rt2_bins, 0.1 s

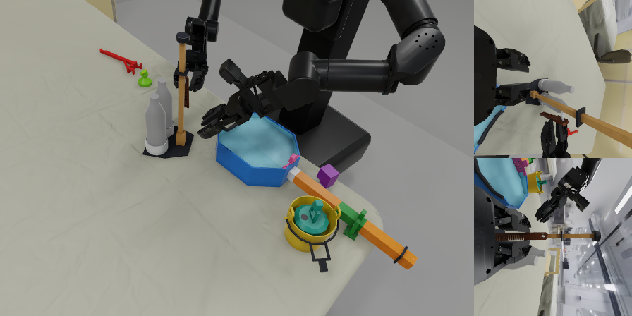R 436 -61 201, 74 66 -7, 67 -75 0, 22. L 493 105 181, 45 -54 -71, -76 -64 0, 29. Camera 989 687 865, -52 -46 -72, -75 65 13

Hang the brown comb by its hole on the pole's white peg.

0 128 128 128 128 128 128 255 128 128 128 128 128 128 165
